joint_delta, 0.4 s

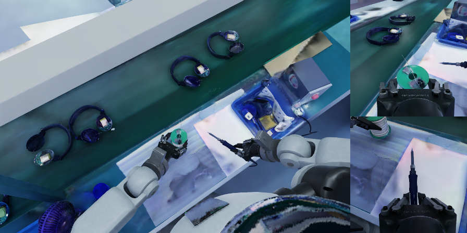R joints -141 23 46 131 49 -24 11, 218 -284 32, 45 22 -87, 43 -90 -1, 18. L joints 39 -49 47 -111 -46 25 -13, 364 -111 64, 41 -71 -57, -87 -50 0, 66. Camera 108 56 1008, 34 -19 -92, -49 -87 0

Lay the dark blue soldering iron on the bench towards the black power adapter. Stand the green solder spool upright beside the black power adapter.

R847507186519570393571482 L582679504395522397475469
